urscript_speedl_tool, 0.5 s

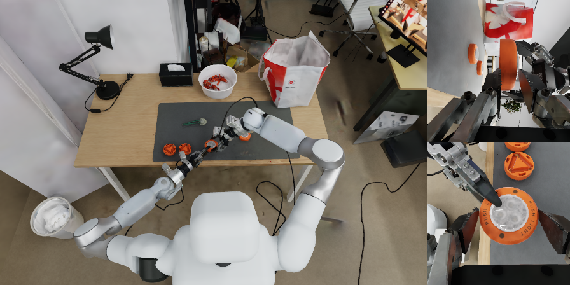R -25 1151 662, -64 77 -2, -3 0 100, 70. L -38 1150 644, 71 0 70, 0 -100 0, 24. Camera 1262, -1 86 51, 100 1 0

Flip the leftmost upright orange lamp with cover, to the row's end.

speedl(in_tool([-0.009, -0.003, -0.023, 0.01, 0.00, 0.00]), a=5) # right
rq_move(34) # right
speedl(in_tool([0.000, 0.001, 0.000, 0.00, 0.00, 0.00]), a=5) # left
rq_move(213) # left
